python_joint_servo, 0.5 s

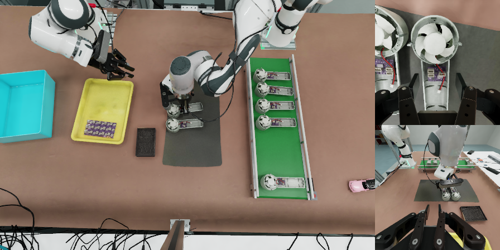R joints 21 -14 3 -150 70 135 -119, 387 -214 238, 1 75 -66, 100 -2 0, 29. L joints -35 43 -16 -91 16 130 22, 456 8 49, -1 2 -100, -99 -17 0, 58. Camera 885 23 1039, -32 0 -95, -2 100 1
right.servo_j([0.364, -0.236, 0.050, -2.611, 1.218, 2.352, -2.073])
right.gripper.move(0.029)
left.servo_j([-0.602, 0.746, -0.281, -1.585, 0.273, 2.270, 0.385])
left.gripper.move(0.058)

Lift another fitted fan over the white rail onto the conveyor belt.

left.servo_j([-0.602, 0.790, -0.277, -1.578, 0.280, 2.321, 0.384])
left.gripper.move(0.018)
